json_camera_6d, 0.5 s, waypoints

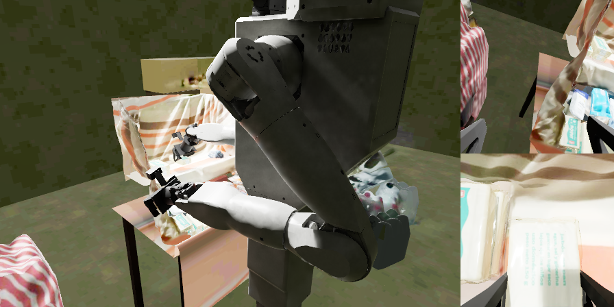R -266 24 1576, -44 58 69, 71 -24 66, 57. L -249 143 1017, -63 11 77, 62 -53 58, 89. Base. Head 0 54. Camera 644, 0 -94 -34
{"right": {"position": [-0.266, 0.024, 1.576], "rotation": [-0.544, -0.781, 0.306, 0.712, -0.237, 0.661], "gripper": 0.057}, "left": {"position": [-0.249, 0.143, 1.017], "rotation": [-0.471, -0.840, -0.270, 0.618, -0.532, 0.579], "gripper": 0.089}, "base": [0.000, 0.000, 0.000], "head": [0.000, 0.947]}

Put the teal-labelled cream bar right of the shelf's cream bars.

{"right": {"position": [-0.292, 0.041, 1.610], "rotation": [-0.544, -0.781, 0.306, 0.712, -0.237, 0.661], "gripper": 0.016}, "left": {"position": [-0.249, 0.143, 1.017], "rotation": [-0.470, -0.840, -0.271, 0.617, -0.533, 0.579], "gripper": 0.089}, "base": [0.000, 0.000, 0.000], "head": [0.000, 0.947]}
